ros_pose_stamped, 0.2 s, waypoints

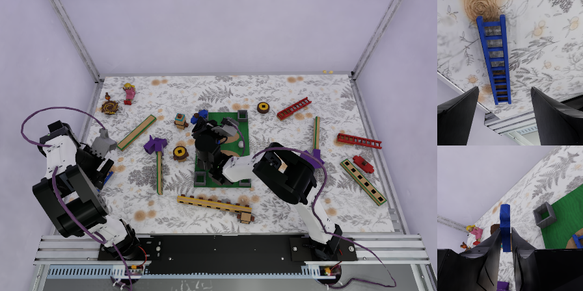R 413 80 141, 100 -4 0, -3 -68 -74, 11. L 207 446 71, 12 -10 -99, -51 -86 2, 65. Camera -169 11 944, 51 1 -86, 1 -100 -1
right_pose: {position: {x: 0.4129, y: 0.0797, z: 0.1410}, orientation: {x: -0.640, y: 0.298, z: -0.655, w: 0.270}}
right_gripper: {position: 0.0108}
left_pose: {position: {x: 0.2069, y: 0.4456, z: 0.0707}, orientation: {x: 0.962, y: -0.262, z: 0.073, w: 0.033}}
left_gripper: {position: 0.0648}

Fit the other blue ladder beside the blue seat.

right_gripper: {position: 0.0000}
left_pose: {position: {x: 0.2333, y: 0.4408, z: 0.0735}, orientation: {x: 0.971, y: -0.234, z: 0.043, w: 0.006}}
left_gripper: {position: 0.0655}
